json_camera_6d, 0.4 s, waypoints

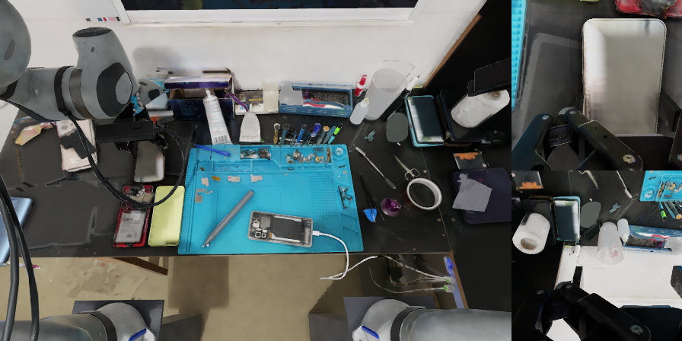R 357 -120 409, 2 -4 100, -100 3 2, 88. L -296 -44 791, 3 64 77, -99 10 -5, 75. Camera 711, 0 -42 -91
{"right": {"position": [0.357, -0.120, 0.409], "rotation": [0.028, 0.999, 0.040, -0.999, 0.027, 0.018], "gripper": 0.088}, "left": {"position": [-0.296, -0.044, 0.791], "rotation": [0.112, 0.765, -0.634, -0.993, 0.104, -0.049], "gripper": 0.075}}

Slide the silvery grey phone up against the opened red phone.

{"right": {"position": [0.357, -0.120, 0.409], "rotation": [0.028, 0.999, 0.040, -0.999, 0.027, 0.018], "gripper": 0.088}, "left": {"position": [-0.371, -0.047, 0.792], "rotation": [-0.207, 0.747, -0.631, -0.977, -0.196, 0.089], "gripper": 0.061}}
